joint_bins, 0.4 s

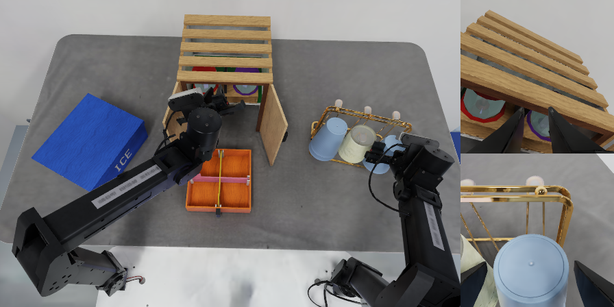R joints -28 71 38 -1 -13 -7, 346 -442 132, 79 -18 -58, -23 -97 -1, 77. L joints -44 91 70 7 -36 -37, 417 40 280, 97 -13 -22, -1 -89 46, 22. Camera 1 1 855, 40 0 -92, 2 -100 1

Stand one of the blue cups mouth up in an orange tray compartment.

127 128 129 126 126 126 100 122 100 128 104 139 89 61
